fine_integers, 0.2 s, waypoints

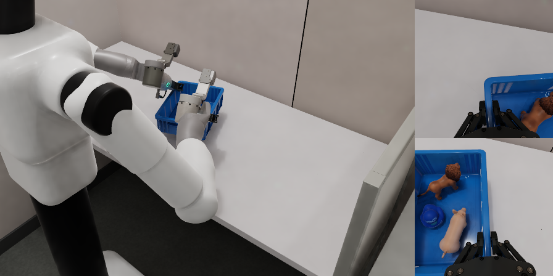R 527 -19 106, 70 32 -64, 42 -91 0, 12. L 591 190 105, 70 32 -64, 41 -91 0, 12. Camera -311 -739 905, 59 51 -62, 65 -76 0
52667,-1900,10584,-26303,-5725,-12328,1245,59080,18967,10518,-26359,-5586,-12276,1150

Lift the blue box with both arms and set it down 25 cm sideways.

52740,3353,10497,-25981,-6354,-12177,0,58280,24307,10320,-26084,-6151,-12157,0
